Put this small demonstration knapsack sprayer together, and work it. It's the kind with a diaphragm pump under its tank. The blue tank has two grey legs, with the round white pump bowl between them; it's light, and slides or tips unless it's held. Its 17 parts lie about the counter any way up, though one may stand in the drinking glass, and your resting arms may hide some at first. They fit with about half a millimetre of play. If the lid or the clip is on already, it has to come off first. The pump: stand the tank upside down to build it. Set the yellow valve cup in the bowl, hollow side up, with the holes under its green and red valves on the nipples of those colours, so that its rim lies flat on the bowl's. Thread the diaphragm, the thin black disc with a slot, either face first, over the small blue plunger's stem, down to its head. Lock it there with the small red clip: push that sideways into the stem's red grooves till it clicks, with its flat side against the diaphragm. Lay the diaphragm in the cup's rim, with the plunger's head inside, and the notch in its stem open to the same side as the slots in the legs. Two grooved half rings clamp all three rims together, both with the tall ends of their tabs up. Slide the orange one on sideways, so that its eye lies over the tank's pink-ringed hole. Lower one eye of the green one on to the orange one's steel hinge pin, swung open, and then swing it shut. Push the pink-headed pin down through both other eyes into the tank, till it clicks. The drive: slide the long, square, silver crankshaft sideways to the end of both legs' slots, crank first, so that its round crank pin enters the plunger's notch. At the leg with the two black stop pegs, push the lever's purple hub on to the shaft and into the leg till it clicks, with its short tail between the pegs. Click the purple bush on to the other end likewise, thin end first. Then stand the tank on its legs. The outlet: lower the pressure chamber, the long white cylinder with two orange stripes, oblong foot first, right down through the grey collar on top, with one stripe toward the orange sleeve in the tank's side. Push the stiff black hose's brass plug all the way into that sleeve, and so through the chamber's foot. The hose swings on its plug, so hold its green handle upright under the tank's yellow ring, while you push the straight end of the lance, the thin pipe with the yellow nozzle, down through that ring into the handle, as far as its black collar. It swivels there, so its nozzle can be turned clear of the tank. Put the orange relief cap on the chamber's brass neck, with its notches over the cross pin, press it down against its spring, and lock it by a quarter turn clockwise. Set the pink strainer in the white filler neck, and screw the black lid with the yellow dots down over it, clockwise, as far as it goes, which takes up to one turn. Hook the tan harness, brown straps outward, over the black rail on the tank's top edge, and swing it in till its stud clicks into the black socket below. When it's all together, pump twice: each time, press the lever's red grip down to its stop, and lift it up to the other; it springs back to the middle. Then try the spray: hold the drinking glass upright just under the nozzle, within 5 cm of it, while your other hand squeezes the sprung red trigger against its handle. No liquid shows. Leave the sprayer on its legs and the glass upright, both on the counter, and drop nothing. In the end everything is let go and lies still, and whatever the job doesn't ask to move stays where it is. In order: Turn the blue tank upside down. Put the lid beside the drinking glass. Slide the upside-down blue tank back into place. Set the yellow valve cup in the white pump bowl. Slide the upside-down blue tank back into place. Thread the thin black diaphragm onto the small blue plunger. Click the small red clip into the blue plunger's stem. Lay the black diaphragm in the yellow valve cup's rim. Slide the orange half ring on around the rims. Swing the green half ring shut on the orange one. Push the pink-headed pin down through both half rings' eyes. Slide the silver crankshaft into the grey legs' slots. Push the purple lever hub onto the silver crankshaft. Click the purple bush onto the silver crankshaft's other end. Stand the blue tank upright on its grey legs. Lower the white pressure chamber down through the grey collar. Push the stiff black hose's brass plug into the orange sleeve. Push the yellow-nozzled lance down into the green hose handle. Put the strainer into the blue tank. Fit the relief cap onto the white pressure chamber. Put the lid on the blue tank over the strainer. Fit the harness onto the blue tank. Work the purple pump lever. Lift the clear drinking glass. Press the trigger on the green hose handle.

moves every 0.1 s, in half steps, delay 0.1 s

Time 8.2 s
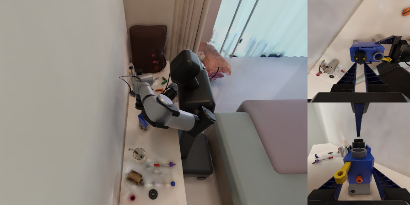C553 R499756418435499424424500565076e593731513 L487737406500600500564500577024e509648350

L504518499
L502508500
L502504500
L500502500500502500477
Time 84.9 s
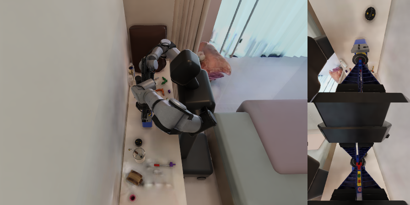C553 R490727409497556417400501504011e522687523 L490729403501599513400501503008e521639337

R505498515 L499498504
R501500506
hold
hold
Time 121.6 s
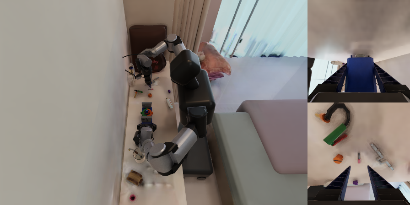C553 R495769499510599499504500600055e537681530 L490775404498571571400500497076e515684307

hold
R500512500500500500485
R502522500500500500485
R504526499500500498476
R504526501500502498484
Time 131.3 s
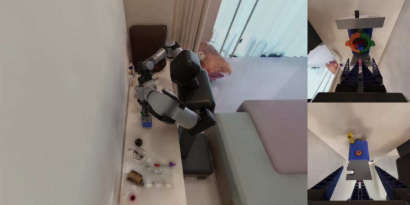C553 R489753432502572430600500502103e534696529 L490743426500596527400500498011e514642353

R504540458
R505544454
R505534462498498498482
R503524474498498498482
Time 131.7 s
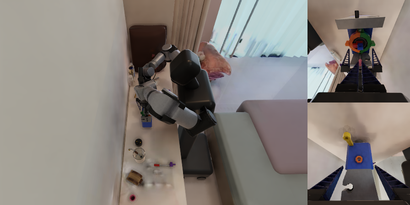C553 R491761423503571430600499503096e530702527 L490743426500596527400500498011e514642353

R496512489500500500489
R499504496
R498500500500500502460
R500500500500500500460
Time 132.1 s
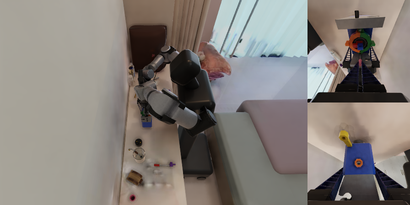C553 R490763422502571430600499503076e528704525 L490743426500596527400500498011e514642353

R500500500500500500460
R500500500500500500460
R500500500500500500460
hold
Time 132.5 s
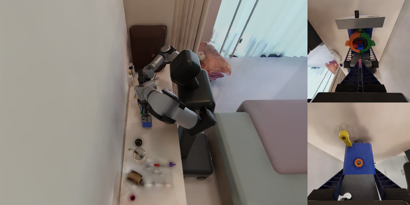C553 R490763422502571430600499503076e528704525 L490743426500596527400500498011e514642353

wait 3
L500504500
L500506498504500501491
L500506498
L503506496
L502510498
L502516498
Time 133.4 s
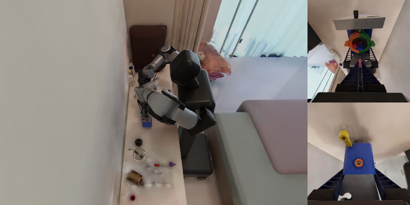C553 R490763422502571430600499503076e528704525 L489744426499596529400500497011e514642352

L505512497e489512496
L505510497e491510494
L507510495
L507510493
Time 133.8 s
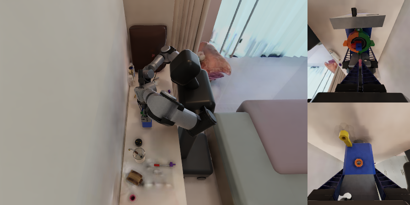C553 R490763422502571430600499503076e528704525 L489744427498596529400499497011e513643351

L507510493
L507510493
L507510493
L507510493
L507510493
L507510493
L507510493
L507510493
L507510493
L507504493
L508498491499500496490
L507500493
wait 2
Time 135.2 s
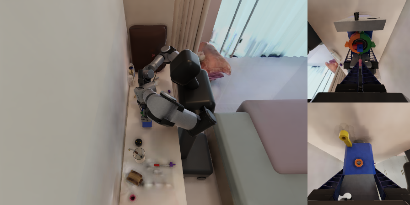C553 R490763422502571430600499503076e528704525 L490744425500596529400501497011e513644350

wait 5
L500502500
L500506500
L500508498
L501508496
L502506498e491510492
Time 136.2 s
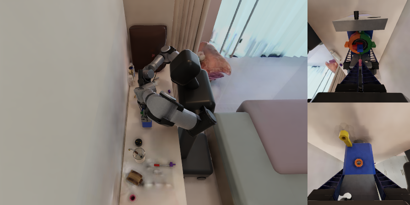C553 R490763422502571430600499503076e528704525 L490745426500596529400501497011e512644350

L502504498e491510492
hold
hold
hold
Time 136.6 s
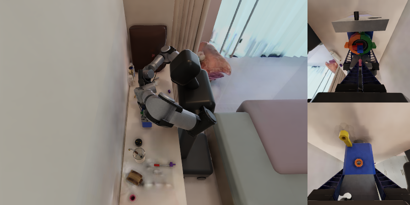C553 R490763422502571430600499503076e528704525 L490745426500596529400501497011e511645350

L500506498
L500512498
L500514498
L500514498
L498514498e489516494
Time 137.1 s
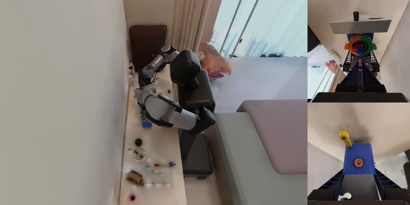C553 R490763422502571430600499503076e528704525 L490747426500596529400501498011e510646350

L500514498e487518491
L502512500
L502510498
L502512498
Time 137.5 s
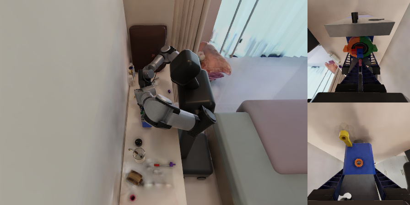C553 R490763422502571430600499503076e528704525 L490749426500596529400501497011e509648349

L502512498
L505512497
L505510497e492514490
L503508496e492514490
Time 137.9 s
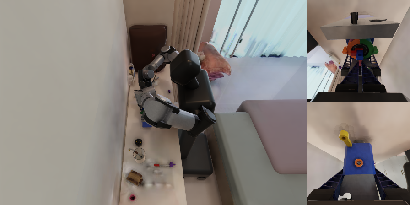C553 R490763422502571430600499503076e528704525 L490751426499596529400500497011e508649349

L505506497
L503506496
L503506496
L503506496
L503506496
L503506496
L503506496
L503506496
L503506496
L503506496
L503506496
L503506496
R500502500500500500524 L502504498500500498514
